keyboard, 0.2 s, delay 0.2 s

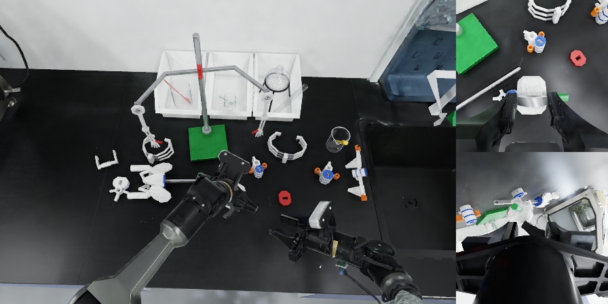R 127 716 182, -82 38 42, -56 -42 -72, 34. L 14 725 275, 25 88 40, 85 -1 -52, 35. Camera 839, 0 88 47, 100 0 0

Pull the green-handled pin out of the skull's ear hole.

R> a11 f5 w6 x1 L> a5 s7 e1 x35
